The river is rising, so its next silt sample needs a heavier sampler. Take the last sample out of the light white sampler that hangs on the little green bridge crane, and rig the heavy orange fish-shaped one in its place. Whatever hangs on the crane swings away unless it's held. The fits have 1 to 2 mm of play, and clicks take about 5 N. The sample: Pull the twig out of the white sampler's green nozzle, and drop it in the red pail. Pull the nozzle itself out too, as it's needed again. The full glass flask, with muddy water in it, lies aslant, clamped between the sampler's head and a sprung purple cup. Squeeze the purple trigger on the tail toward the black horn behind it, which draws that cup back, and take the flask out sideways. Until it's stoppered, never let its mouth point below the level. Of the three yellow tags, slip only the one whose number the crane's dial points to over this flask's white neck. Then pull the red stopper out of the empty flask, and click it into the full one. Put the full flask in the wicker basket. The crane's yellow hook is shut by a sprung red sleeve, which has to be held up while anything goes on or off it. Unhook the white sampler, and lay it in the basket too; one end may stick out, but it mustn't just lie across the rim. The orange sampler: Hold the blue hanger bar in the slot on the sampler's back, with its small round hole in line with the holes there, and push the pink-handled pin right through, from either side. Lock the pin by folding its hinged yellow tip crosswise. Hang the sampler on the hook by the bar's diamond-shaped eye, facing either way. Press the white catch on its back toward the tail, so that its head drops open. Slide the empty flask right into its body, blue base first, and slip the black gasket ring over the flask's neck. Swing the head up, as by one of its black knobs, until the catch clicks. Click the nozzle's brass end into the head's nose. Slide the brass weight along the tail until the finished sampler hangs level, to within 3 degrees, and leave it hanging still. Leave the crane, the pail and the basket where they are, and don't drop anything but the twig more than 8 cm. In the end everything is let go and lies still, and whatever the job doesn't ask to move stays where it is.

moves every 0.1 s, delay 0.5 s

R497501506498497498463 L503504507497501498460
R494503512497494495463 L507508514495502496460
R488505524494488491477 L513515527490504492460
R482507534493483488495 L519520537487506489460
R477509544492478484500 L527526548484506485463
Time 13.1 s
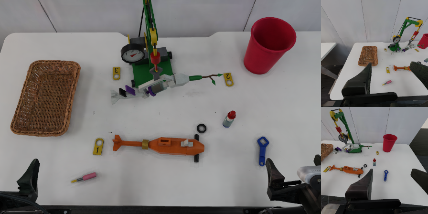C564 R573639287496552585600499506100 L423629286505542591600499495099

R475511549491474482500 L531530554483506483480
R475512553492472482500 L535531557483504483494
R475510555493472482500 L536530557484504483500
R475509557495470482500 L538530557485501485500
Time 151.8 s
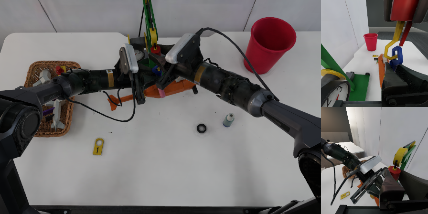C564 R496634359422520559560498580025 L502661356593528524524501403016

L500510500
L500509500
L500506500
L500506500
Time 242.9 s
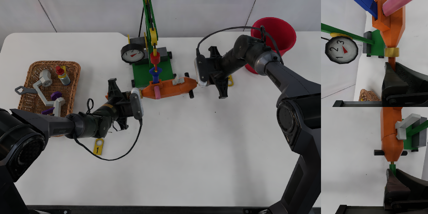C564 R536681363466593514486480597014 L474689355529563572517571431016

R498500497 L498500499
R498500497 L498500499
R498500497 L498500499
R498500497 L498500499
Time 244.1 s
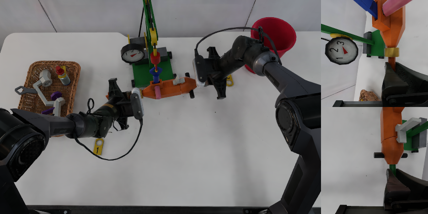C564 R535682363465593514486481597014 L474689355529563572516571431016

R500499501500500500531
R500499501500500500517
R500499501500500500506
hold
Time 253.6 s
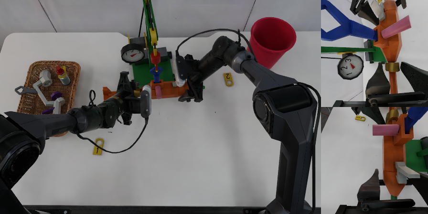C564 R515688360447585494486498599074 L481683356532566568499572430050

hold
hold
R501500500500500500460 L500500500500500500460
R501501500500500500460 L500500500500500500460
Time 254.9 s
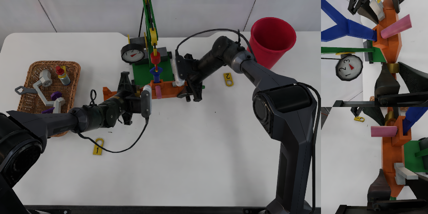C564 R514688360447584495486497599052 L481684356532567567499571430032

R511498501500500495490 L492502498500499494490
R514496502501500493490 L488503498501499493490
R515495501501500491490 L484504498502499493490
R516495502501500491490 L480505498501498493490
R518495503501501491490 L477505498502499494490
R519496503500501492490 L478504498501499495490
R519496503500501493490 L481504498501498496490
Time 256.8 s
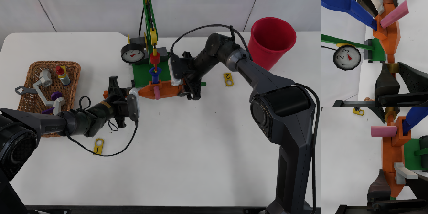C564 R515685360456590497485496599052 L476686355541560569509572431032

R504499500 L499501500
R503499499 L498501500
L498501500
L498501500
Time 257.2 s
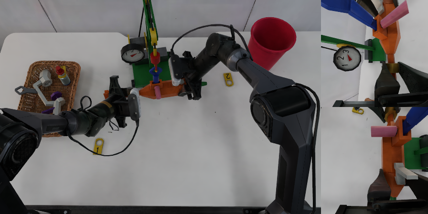C564 R515685361457590498485495599052 L477686355541560569509572432032

L498501500
hold
hold
hold
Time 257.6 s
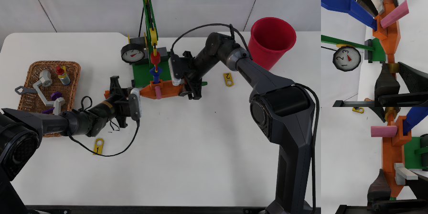C564 R515685360458591497485496599052 L477686355541560569509572431032

hold
R501500499500500500529 L499501500500500500539
R501500499500500500529 L499500501500500500539
R500500500500499500523 L499500500500500500532
R498500502502498500505 L503499498500501500512
R497500502502498501500 L504499498
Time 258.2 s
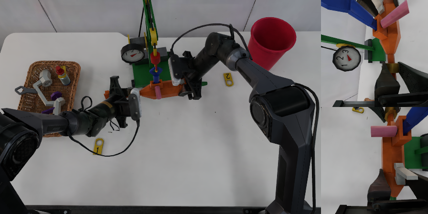C564 R515685360458591497485496599052 L477686355541560569510572431032

R497500502 L504499498
R497500502 L503499499
R500494502 L500494493
R504488502 L496489487
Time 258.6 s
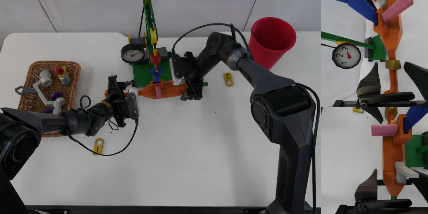C564 R516685360459591496486499599079 L475686356539561569510572431069

R507479502503500502500 L491482480
R510473501504499502500 L488477476
R513470499506499504500 L489478478
R514471496506498505500 L491481481
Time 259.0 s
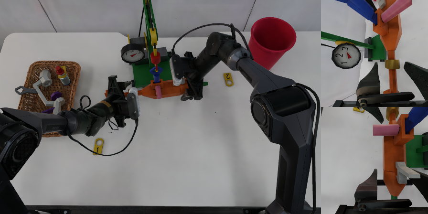C564 R516685360459591496485498599080 L475686355539561569510572431070

R512476496506498505500 L495487489
R509480498505498505500 L499493495
R504488499503499504500 L501496498
R501495499 L501497499
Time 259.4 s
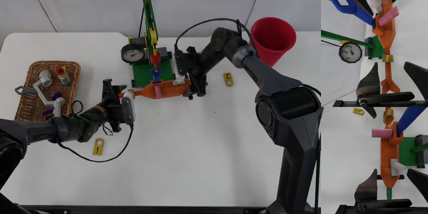C564 R519679361458591500485493599080 L472681349539561569510572431070

L501497499
L501496499
L501497499
hold
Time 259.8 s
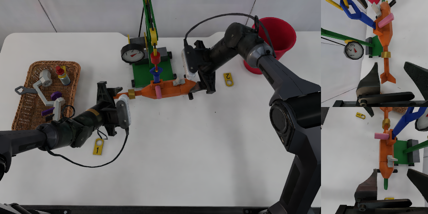C564 R523671360453588504483486597080 L470678346539561569510572431070

hold
hold
hold
hold
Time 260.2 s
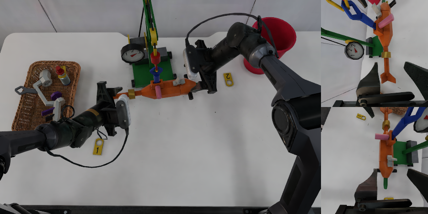C564 R523671360452588505482485597080 L470678345539561569510572431070

hold
hold
hold
hold
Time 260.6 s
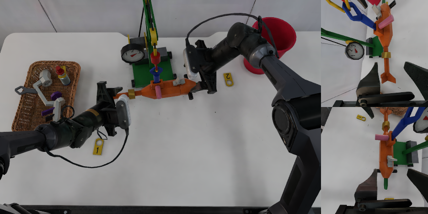C564 R523670360452587504483486597080 L470677345540561569510572431070

hold
hold
hold
hold
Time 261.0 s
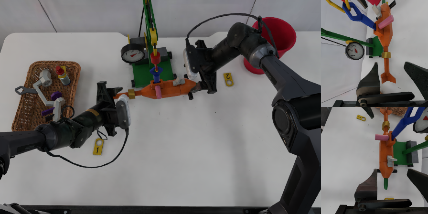C564 R523670360452587504483486597080 L470677345540561569510572431070

hold
hold
hold
hold
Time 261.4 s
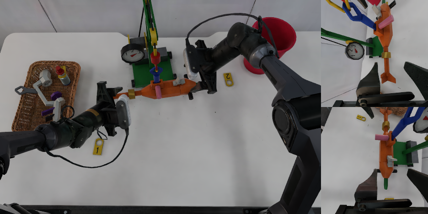C564 R523670360452587504483486597080 L470677345540561569510572431070

done
